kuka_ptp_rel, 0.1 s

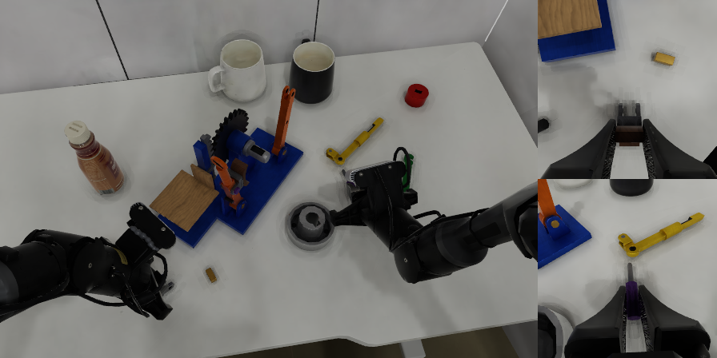R joints 26 114 -31 20 -44 -6, 374 -167 29, 79 17 -58, 21 -98 0, 11. L joints -27 88 -34 -10 25 31, 230 172 51, 17 -19 -97, -74 -67 0, 24. Camera 24 15 687, 50 -4 -86, -8 -100 0

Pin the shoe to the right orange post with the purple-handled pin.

R: PTP_REL {A1 0.08, A2 -1.92, A3 -0.19, A4 1.13, A5 1.99, A6 -1.38}
R: GRIP(0.0)
L: PTP_REL {A1 -0.08, A2 -1.11, A3 -1.03, A4 0.52, A5 2.22, A6 -0.65}
L: GRIP(0.0)
